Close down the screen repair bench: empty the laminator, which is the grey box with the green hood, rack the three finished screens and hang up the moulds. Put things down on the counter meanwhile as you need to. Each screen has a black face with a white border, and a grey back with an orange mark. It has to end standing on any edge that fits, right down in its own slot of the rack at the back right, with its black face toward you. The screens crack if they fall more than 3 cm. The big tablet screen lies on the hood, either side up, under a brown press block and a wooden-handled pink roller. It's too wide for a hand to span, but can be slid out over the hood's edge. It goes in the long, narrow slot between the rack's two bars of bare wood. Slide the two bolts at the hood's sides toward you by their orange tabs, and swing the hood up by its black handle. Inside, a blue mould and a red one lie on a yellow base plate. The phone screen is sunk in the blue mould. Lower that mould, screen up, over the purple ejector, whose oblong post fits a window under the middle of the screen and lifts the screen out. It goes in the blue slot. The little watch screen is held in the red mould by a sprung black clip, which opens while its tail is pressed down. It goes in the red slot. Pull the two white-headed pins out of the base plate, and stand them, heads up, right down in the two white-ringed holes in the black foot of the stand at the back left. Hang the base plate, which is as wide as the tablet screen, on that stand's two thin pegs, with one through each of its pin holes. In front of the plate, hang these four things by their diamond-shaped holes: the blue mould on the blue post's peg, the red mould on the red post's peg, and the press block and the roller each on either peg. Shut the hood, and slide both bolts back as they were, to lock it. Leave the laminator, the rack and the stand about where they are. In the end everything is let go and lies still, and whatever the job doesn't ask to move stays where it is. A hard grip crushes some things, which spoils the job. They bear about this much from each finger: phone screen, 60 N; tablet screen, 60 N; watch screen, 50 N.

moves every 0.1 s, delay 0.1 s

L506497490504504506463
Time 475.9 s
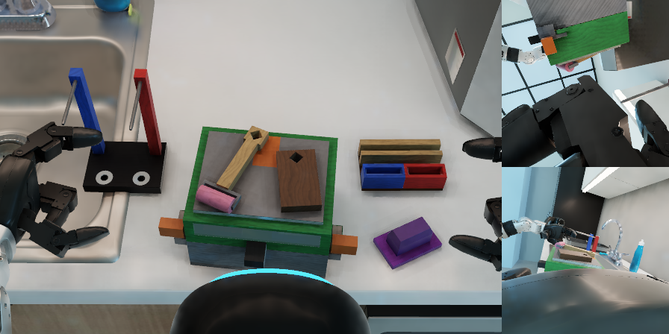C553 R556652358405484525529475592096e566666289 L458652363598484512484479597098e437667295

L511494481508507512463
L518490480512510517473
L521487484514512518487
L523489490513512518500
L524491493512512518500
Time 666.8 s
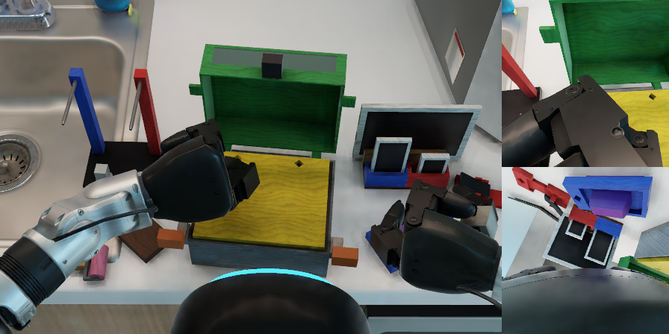C553 R546656357511545588407537492052e582630288 L486660375513567573599499483014e434645314

L470498482504500497490
L468500486504499497490
L466503493502499498490
L465505499500499499490
L462508503498498500490
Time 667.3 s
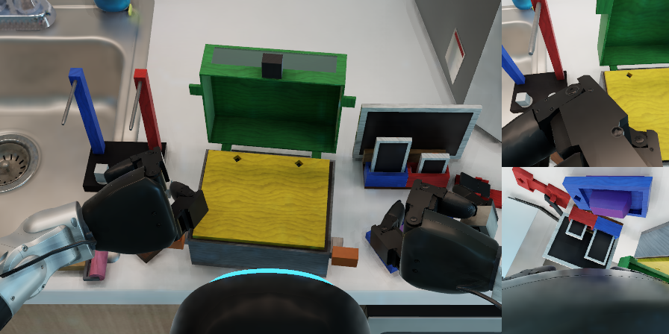C553 R546656357511545588407537492052e582630288 L472662369514565575598498483014e427643304

L472517513497498500490
L482523520496498500490
L488525523496498501490
L489519514497498502490
L492512514
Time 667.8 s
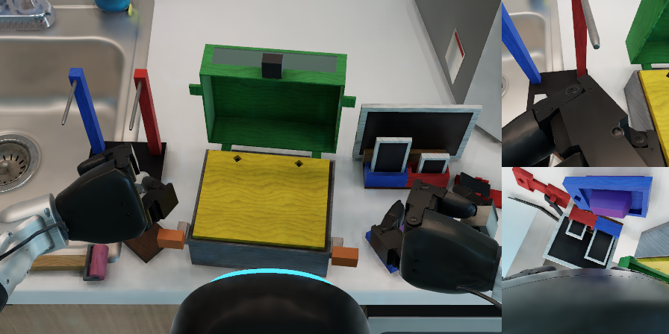C553 R546656357511545588407537492052e582630288 L464669376513567573599498484014e429645307

L496508514
L498506515
L496505509
L497504508
L498504507
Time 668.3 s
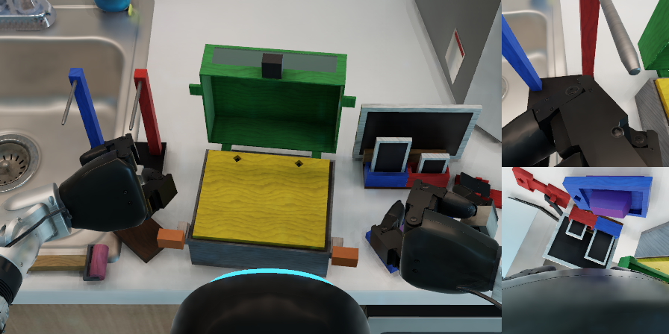C553 R546656357511545588407537492052e582630288 L463672381512568573599499485014e433647312

L499504508
L498504508
L499503508
L498503508
L498503505
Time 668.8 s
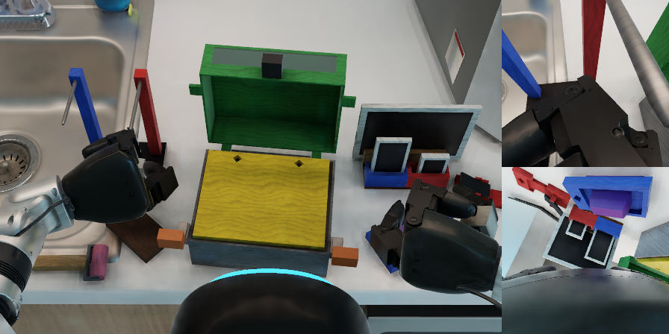C553 R546656357511545588407537492052e582630288 L463673384512568573599498485014e436647315

L498502502
hold
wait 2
L501502500
L501504499
L500505500
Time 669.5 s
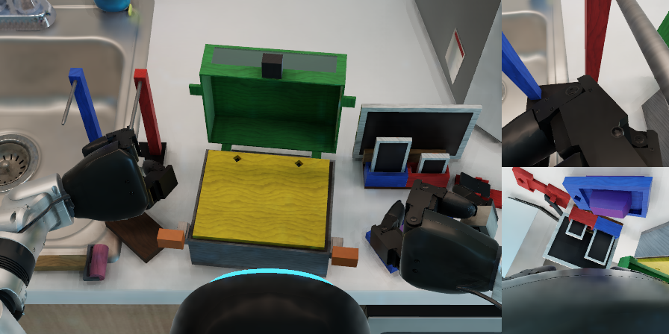C553 R546656357511545588407537492052e582630288 L463674385512568572599498485014e437648317

L500505500
L499506501
L499505501
L499505501
L500503501
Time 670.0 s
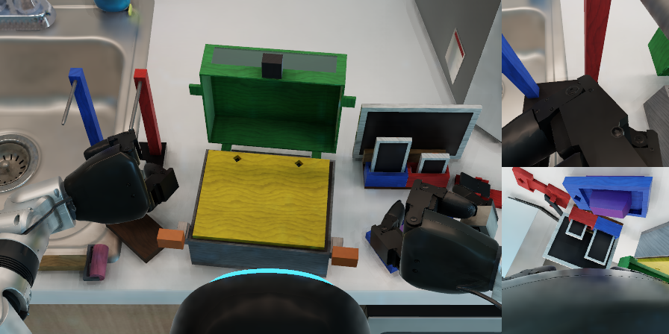C553 R546656357511545588407537492052e582630288 L463675385512568572599498485014e438648317

L500502501
hold
hold
hold
L500503500
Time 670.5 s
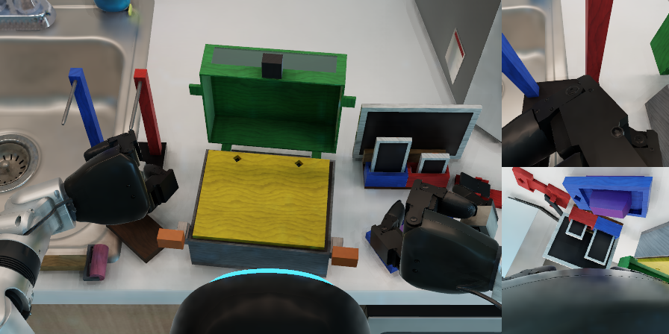C553 R546656357511545588407537492052e582630288 L463676385512568572599498486014e439649317

L500506500
L500506500
L500506499
L499505499
L500505499
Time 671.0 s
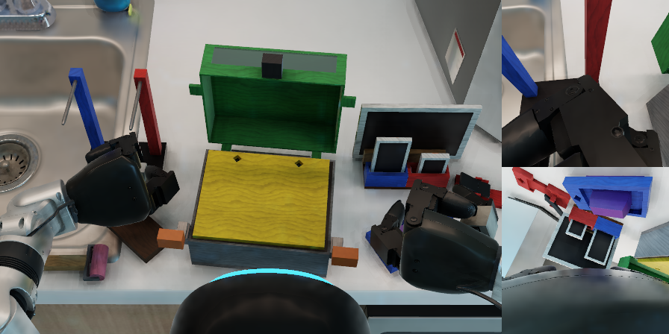C553 R546656357511545588407537492052e582630288 L463677386512568573599498485014e439649318

L500504499
L500503499
L500503499
L500502499
L500502499
L500502499
hold
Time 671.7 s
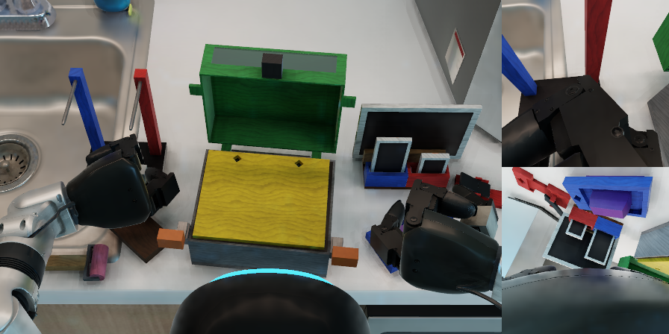C553 R546656357511545588407537492052e582630288 L463678386512568572599498485014e440650318

hold
hold
R492496496500498493480 L500500500500500500514
R484493492501496485480 L500500500500500500514
R476492487501494479486 L500501499500500500511
R475495486501494478494 L500501499500500500507
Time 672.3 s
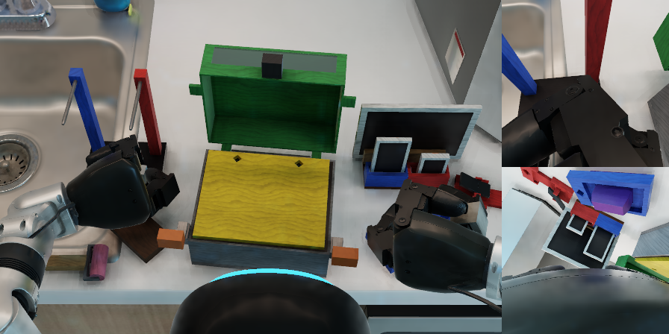C553 R543654355513543589412547490036e582628288 L463678385512568572599498485016e439650317

R476498485501494477500 L500490496500500500506
R478500485501495477500 L499479494500500500505
R482502486501495481500 L502482480500500499505
R488504488500496485500 L504490469
R492505491500498489500 L500485466499498497480
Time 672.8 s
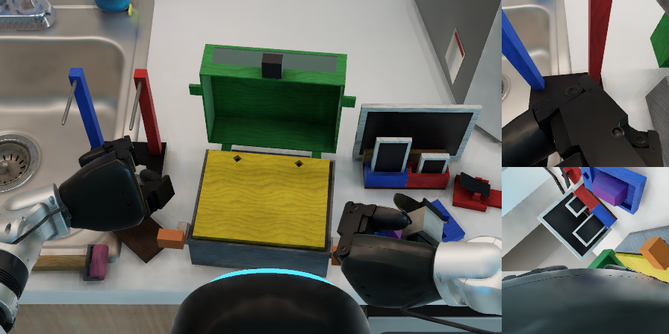C553 R533652350518537591432571484033e581626292 L461676381509569571599500486018e434647313

R492503493500498491500 L497472471499494496480
R493503494500498492500 L491467475499491496490
R494505494499498492500 L512472481498492495500
R494507493499498492500 L529475488498492495500
R494507493499498493500 L538478491498492496500
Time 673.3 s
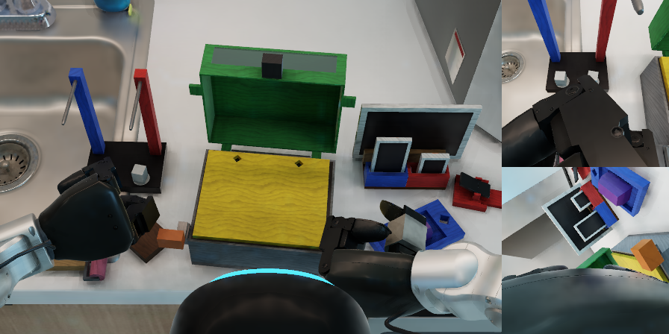C553 R530652348520532593443580484033e580627296 L461668369504572569600498497000e425642300

R494507492499498492500 L538484493495491497500
R494506493500498492500 L539490497492491496500
R494506493499497492500 L539492499492492495500
R494509493500497491500 L537497502488491497500
R494511493500497490500 L537500504484490497500
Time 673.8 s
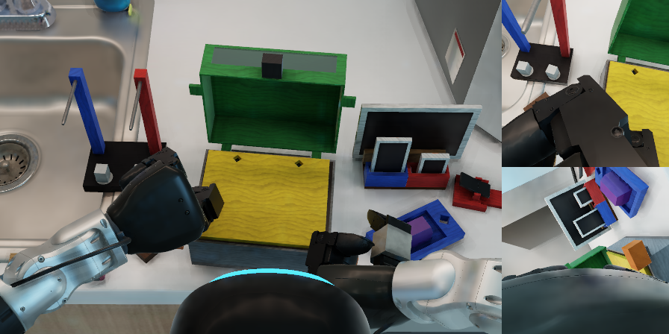C553 R527653346520529594453587484033e579627300 L478663366500579561599493510000e427644305

R496510494500498493500 L524500504488492498500
R497509494500498493500 L521503510487494500500
R496509494500498493500 L520502518486494501500
R495509494500498492500 L524501519486495500500
R498507496499499495500 L515504518488495501500
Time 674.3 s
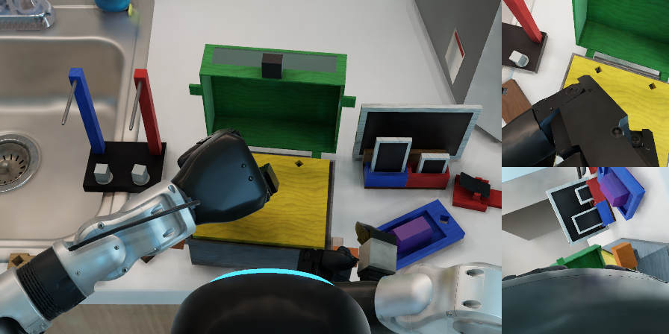C553 R525656344520524595463591484033e577629304 L492663370497590544598494520000e437647317

R500505497499499497500 L511503517490497501500
R500503498 L509500516493498501500
R499503498 L507500513494498501500
R499503499 L506499511495499500500
R499502499 L505498510496499500500
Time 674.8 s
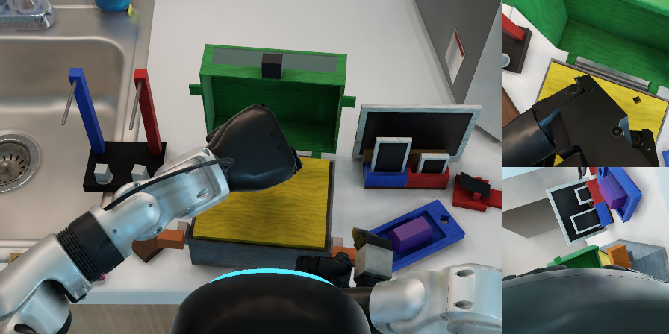C553 R525657343520524595465592484033e576629306 L498664376493595531597499524000e446646324

L505498508
L506497507498499500500
L506496508498499500500
L505495508498500499500
L502497505
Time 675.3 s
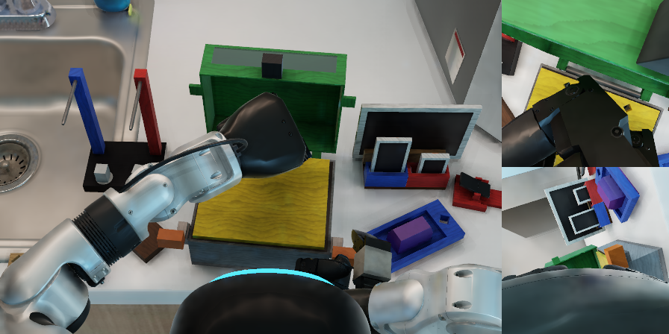C553 R524657343520525595466592483033e576629306 L501665379492596526597501525000e450644326

L502496503
L502495501
L502495501
L502495501
L502495501
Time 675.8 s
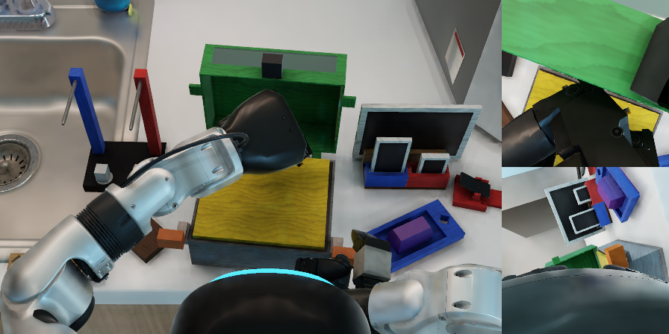C553 R524657343520525595466592483033e576629306 L501665379493597525597501525000e451644327

L501495501
L501496501
L501497501
hold
hold
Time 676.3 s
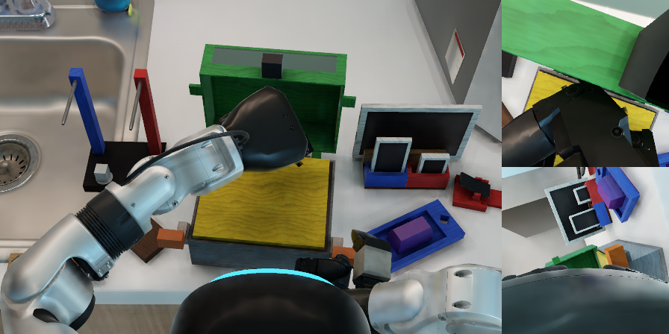C553 R524657343520525595466592483033e576629306 L501664380493596526597500524000e451644327

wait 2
L500510500
L500520500
L499521500
L498516500
L498512497
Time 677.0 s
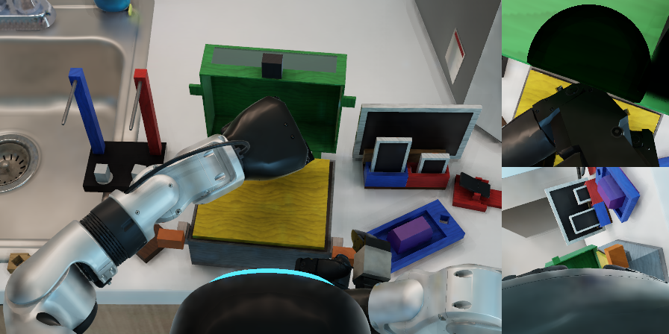C553 R524657343520525595466592483033e576629306 L502668379495597526597499524000e451646326

L498513494
L497511488
L497511483498500503500
L497511479497500503500
L497510478497500503500
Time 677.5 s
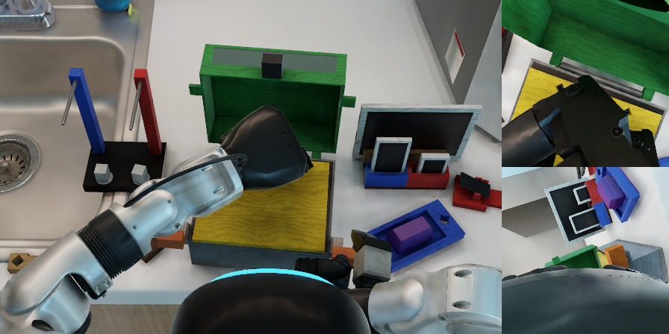C553 R524657343520525595466592483033e576629306 L501669377495596528597497525000e450648325

L497510477497500503500
L497510478497501503500
L497510484497501502500
L497511485497500502500
L497511486497500502500
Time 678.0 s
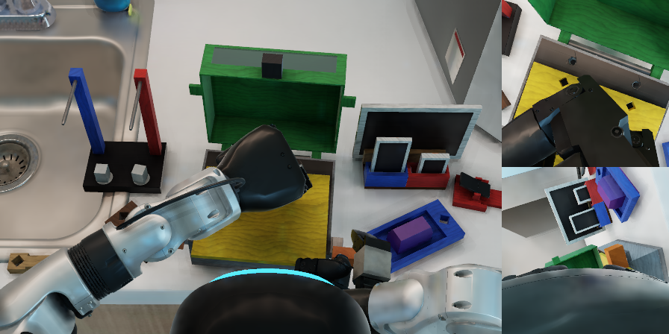C553 R524657343520525595466592483033e576629306 L501669371495596528597498525000e446650322

L497510485498500503500
L497511487497500503500
L497507488497500503500
L497504488497500502500
L497504490497501502500
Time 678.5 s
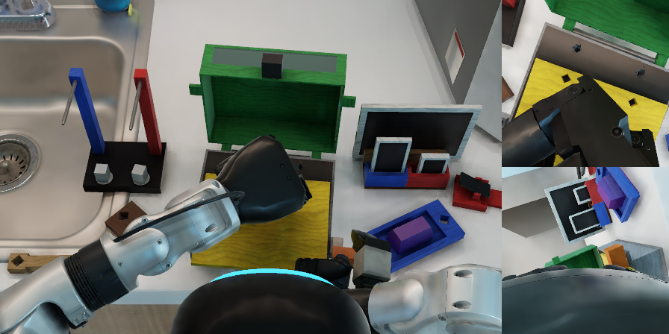C553 R524657343520525595466592483033e576629306 L500669367494596528597499525000e445651321

L498504493
L498504497
L498504498
L497504498
L497504498
L498504498
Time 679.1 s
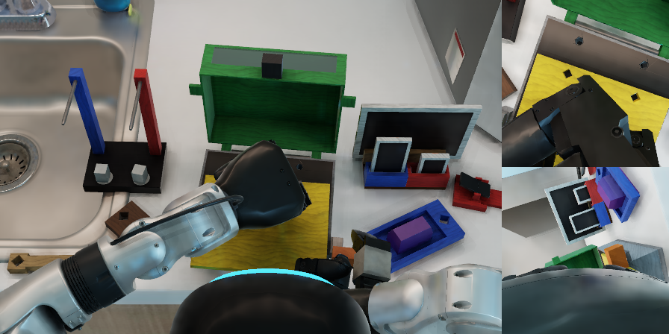C553 R524657343520525595466592483033e576629306 L500669365494596527597500524000e444651321

L498504498
L499504499
L499504499
L499504499
L499503499
L499503499
L499503499
L499503499
L500502499
L500502499
L499503499
L499503499
L499502499
L500502499
R486503496499498496500 L500493499
R472506492499497491500 L499484499
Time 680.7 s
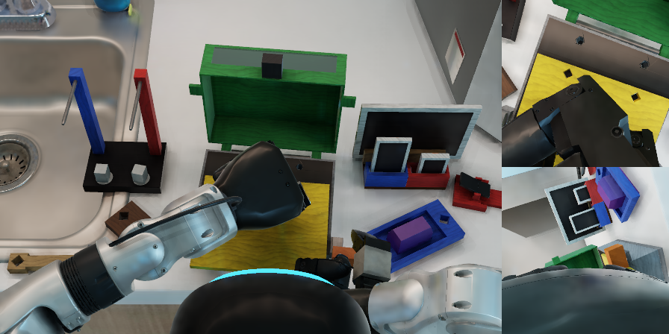C553 R524657343520523595466593484033e574630308 L500669365494596527597500524000e444650320

R469510488497496489500 L500479499
R477518488498499486500 L493476498499498493531
R477522488499500485500 L485475496498496487531
R476522487499499486500 L482477494497495485526
R477523497501500485500 L484475494497496484517
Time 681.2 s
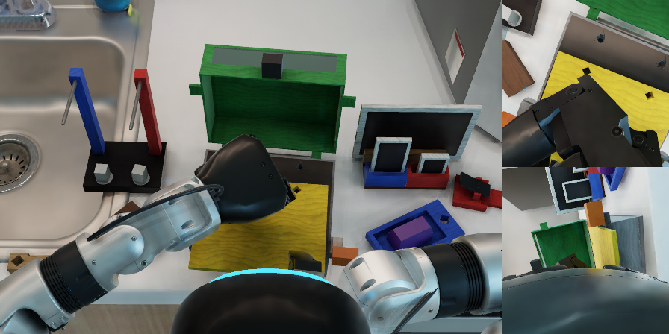C553 R508661339514520597483597483033e557632323 L494666363495598518596500529015e440649319

R476524505503501485500 L484473494497495483512
R477522509504501486500 L484475494498495484509
R488513508503502491500 L480474492496494482507
R498504507502502496500 L476471491495493480505
R501500504 L485475495498496484505
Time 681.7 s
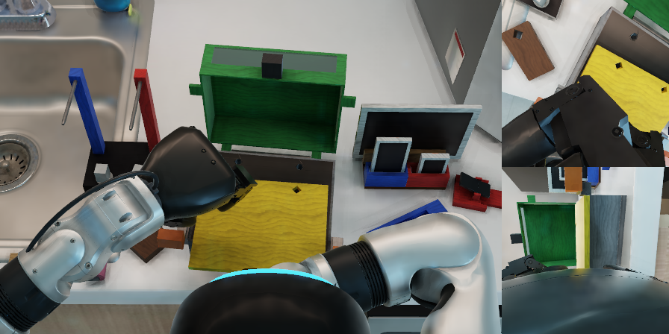C553 R498670339516515597500599484033e541634329 L484660359513599507591485539025e432647311

L487476499499497485500
L485477502498496486500
L481479502497495486500
L484480505498496487500
L487483507499496489500
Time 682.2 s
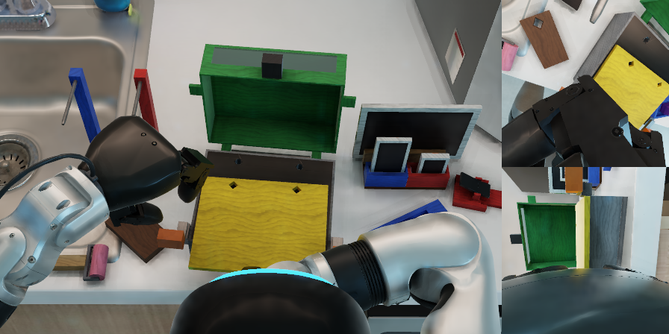C553 R498670340517515597501599485033e540634329 L476655358530595499584474547026e427645305

L489484508500497491500
L490487507500497493500
L491487507500497494500
L491488506500497494500
L491488506501497494500
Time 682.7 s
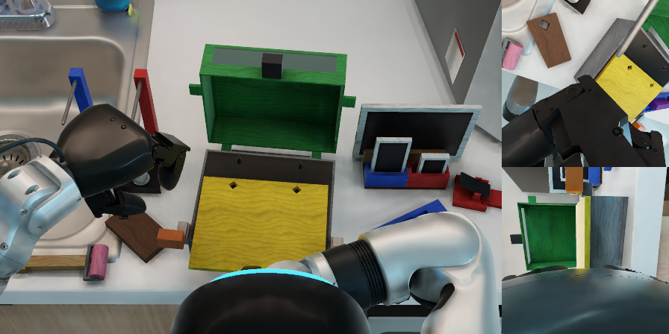C553 R498670340517515597501599485033e540634329 L472653359539592495580469552026e426644304

L492487506501498494500
L495488506502498496500
L497489504502499497500
L499489503504499498500
L500489503504499498500
